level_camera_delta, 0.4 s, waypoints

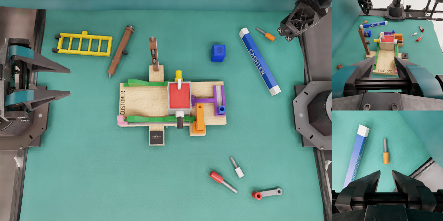R 352 599 379, -11 99 10, 70 1 71, 21. L -206 425 154, 93 35 8, 9 0 -100, 40. Camera 673, 0 98 22, 100 0 0

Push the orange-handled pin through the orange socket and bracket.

R499540496496496498499 L500500499500500500501
